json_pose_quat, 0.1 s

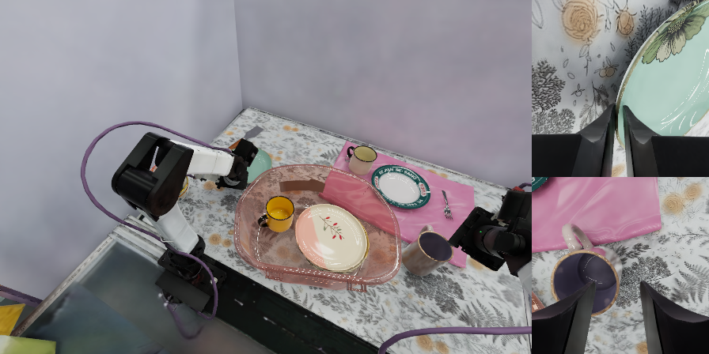R 327 -312 160, 63 -14 -76, -25 -97 -4, 44. L 326 339 30, 34 43 -84, 81 31 49, 7. Camera -123 4 726, 57 29 -77, 46 -89 1
{"right": {"position": [0.327, -0.312, 0.160], "rotation": [0.027, 0.930, -0.126, 0.343], "gripper": 0.044}, "left": {"position": [0.326, 0.339, 0.030], "rotation": [0.031, 0.515, 0.807, 0.285], "gripper": 0.007}}

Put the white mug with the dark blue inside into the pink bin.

{"right": {"gripper": 0.045}, "left": {"position": [0.338, 0.341, 0.088], "rotation": [0.055, 0.504, 0.804, 0.309], "gripper": 0.000}}
